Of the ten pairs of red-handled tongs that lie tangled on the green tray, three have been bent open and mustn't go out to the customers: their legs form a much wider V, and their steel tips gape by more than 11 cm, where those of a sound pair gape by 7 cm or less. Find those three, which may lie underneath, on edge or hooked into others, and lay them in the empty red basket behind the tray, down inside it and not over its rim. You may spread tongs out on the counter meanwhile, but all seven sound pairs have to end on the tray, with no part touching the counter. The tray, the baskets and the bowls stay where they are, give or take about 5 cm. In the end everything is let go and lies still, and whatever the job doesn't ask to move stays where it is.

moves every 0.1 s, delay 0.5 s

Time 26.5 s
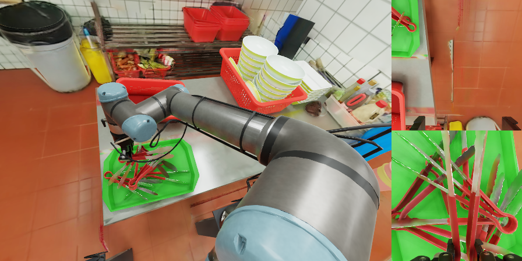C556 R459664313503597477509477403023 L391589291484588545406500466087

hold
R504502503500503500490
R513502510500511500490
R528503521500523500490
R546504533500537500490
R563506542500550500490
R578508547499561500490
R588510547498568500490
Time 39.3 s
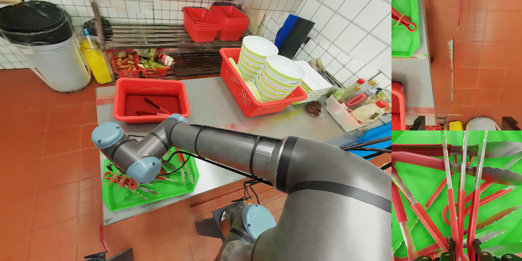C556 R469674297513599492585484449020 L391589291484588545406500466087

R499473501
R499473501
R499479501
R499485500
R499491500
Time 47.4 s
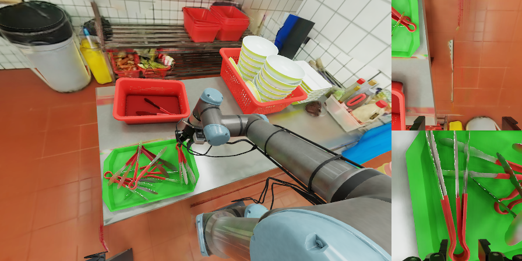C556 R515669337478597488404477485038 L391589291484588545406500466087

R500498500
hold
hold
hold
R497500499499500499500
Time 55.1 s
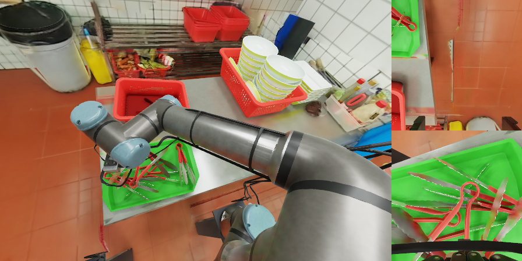C556 R464660308516599501402516494001 L391589291484588545406500466087

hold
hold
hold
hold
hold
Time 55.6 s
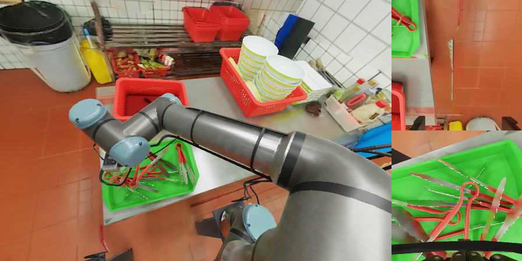C556 R464659308516599501401516494001 L391589291484588545406500466087

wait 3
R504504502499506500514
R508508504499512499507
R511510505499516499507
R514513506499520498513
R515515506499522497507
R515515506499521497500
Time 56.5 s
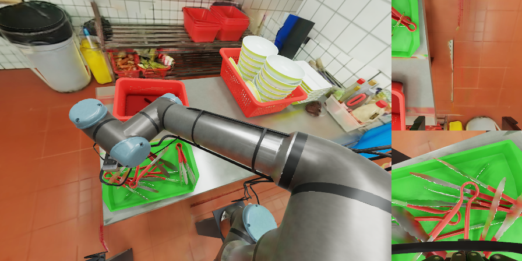C556 R464659308516599501401516494001 L391589291484588545406500466087

R516516506499522497513
R517516506499523497511
R516515505499522497507
R516515505499523497514
R516516506499523497511
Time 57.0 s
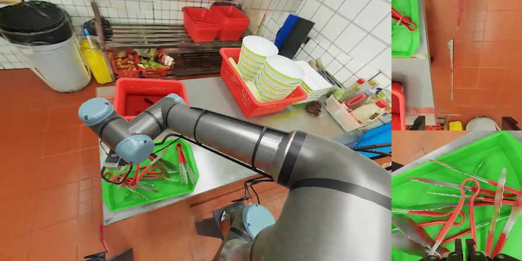C556 R468662309517599497402517512010 L391589291484588545406500466087

R515515506499522497507
R515516505499522497513
R515517505499523497510
R513516504499521498506
R511518502499515498506
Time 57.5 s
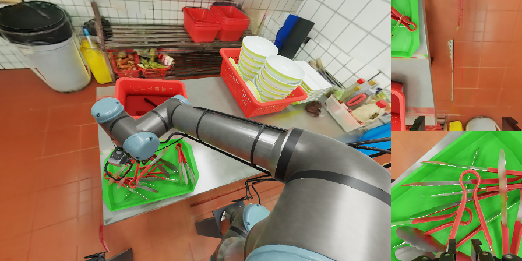C556 R473667311518598492408520534021 L391589291484588545406500466087

R509520501500510499500
R508522500500505499500
R507519499
R506520498
R505520498
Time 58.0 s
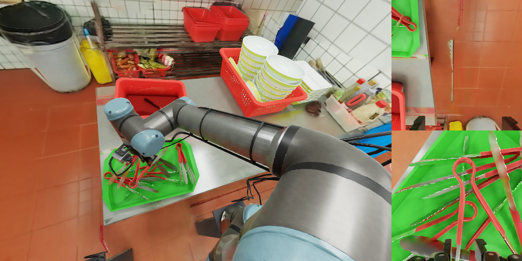C556 R477672313519597487419523553034 L391589291484588545406500466087

R504517498
R503514499
R503512499
R502508499
R502506500
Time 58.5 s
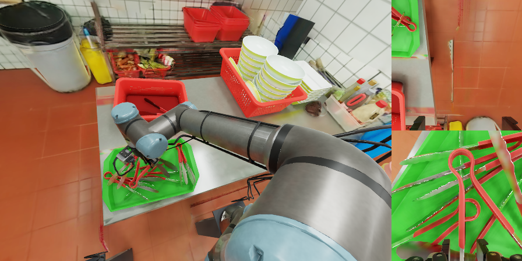C556 R479677312519597486421523557034 L391589291484588545406500466087

R501504500500500500467
R501503500500500500467
R501502500500500500467
hold
R500501500500500500475
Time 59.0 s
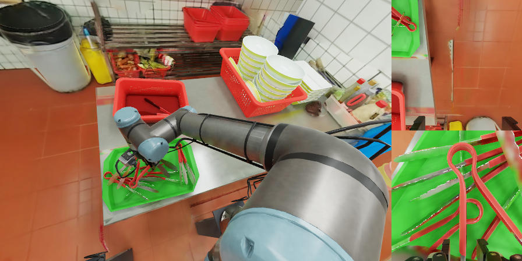C556 R480681312519597486421523557034 L391589291484588545406500466087

R500501500500500500489
hold
hold
R500495500
R500488500
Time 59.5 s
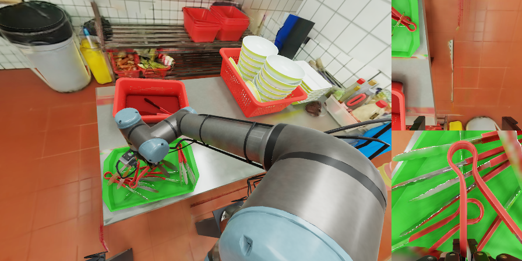C556 R480682312518597486421523557004 L391589291484588545406500466087

R500482500
R500477501
R499475501
R499474501
R499473501
R499473501
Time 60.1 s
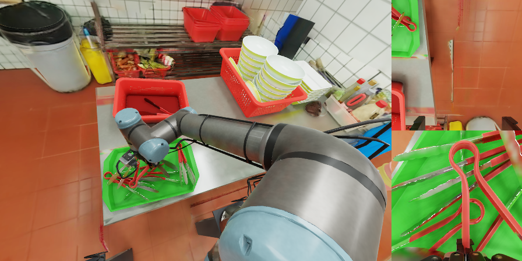C556 R480681312519597486421524557004 L391589291484588545406500466087

R500478501
R500478501
R500478501
R500476501
R499474501
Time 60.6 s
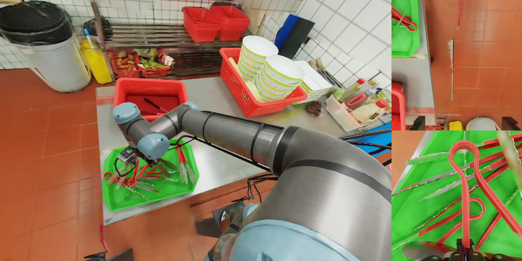C556 R480673312519597486421524557004 L391589291484588545406500466087

R499474501
R499474501
R500473500
R500473500
R500473500
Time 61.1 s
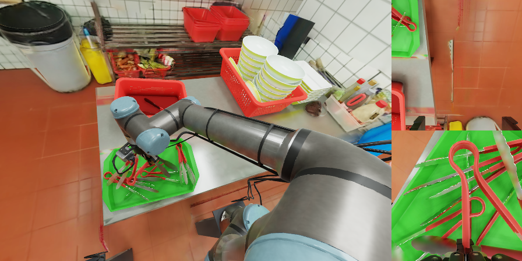C556 R480668312519597486421524557004 L391589291484588545406500466087

R500473501
R499478501
R499484501
R499489501
R500493500
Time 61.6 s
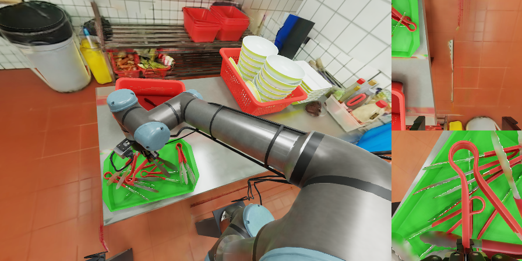C556 R480661312519597486421524557004 L391589291484588545406500466087

R500495500
R500497500
hold
hold
hold
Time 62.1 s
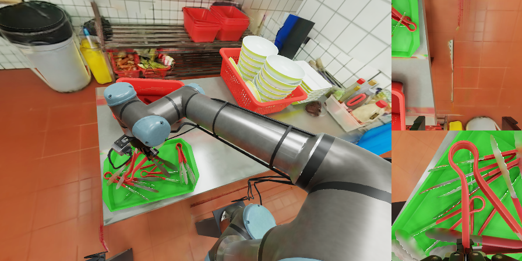C556 R480656312519597486421524557004 L391589291484588545406500466087

hold
hold
R495500511501503501497
R483499542503509502497
R469499587506519504497
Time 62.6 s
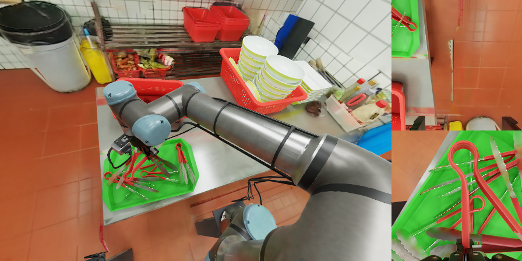C556 R480655312518597486421523557004 L391589291484588545406500466087

R459502637509529506497
R466503621507525505497
R468508651509531507497
R480508614507523505497
R485513640508528506497
R491511607506521505497
R497516627508525505497
R504519628508526506497
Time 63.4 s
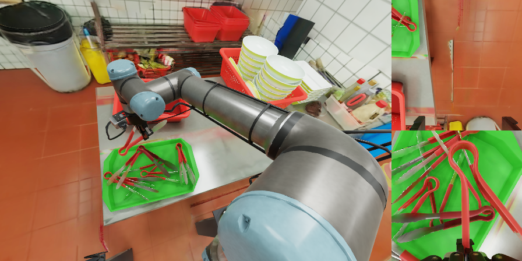C556 R471655341511599490435515574004 L391589291484588545406500466087

R505516602506521504497
R507515584505517504497
R506510553503511502497
R504507532502506501497
R503505517501503501497
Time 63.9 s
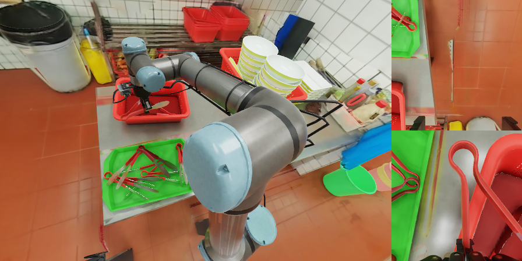C556 R467658379504600496455505589004 L391589291484588545406500466087

R501503508
R501503504
R500502502
hold
hold
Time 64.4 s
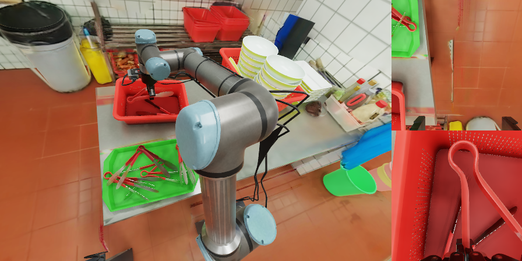C556 R468661399500600500468500595004 L391589291484588545406500466087

hold
hold
R499524500
R499568500
R500590499
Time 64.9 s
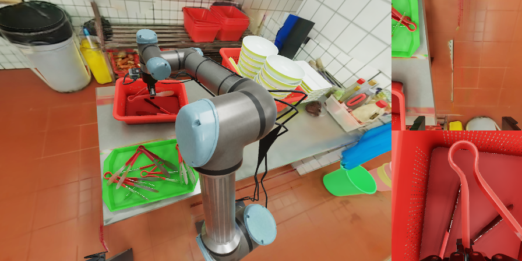C556 R469662400500600500469500595004 L391589291484588545406500466087

R501580498
R501557497
R501532497
R501516498
R501508498
R500503499
hold
